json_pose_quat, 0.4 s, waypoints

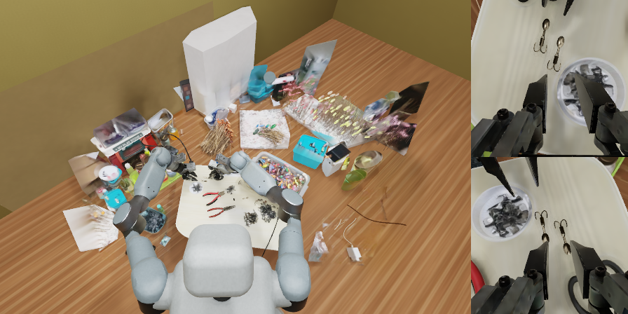R 660 100 46, 17 58 -80, 96 -28 0, 22. L 646 177 49, 8 -48 -87, -99 -13 -2, 26. Camera -122 -34 1370, 57 -1 -82, -2 -100 0
{"right": {"position": [0.660, 0.100, 0.046], "rotation": [0.189, -0.759, -0.568, -0.256], "gripper": 0.022}, "left": {"position": [0.646, 0.177, 0.049], "rotation": [0.160, 0.727, -0.639, 0.196], "gripper": 0.026}}

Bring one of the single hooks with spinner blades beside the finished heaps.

{"right": {"position": [0.668, 0.106, 0.043], "rotation": [0.187, -0.757, -0.576, -0.246], "gripper": 0.021}, "left": {"position": [0.654, 0.176, 0.045], "rotation": [0.162, 0.719, -0.653, 0.177], "gripper": 0.024}}
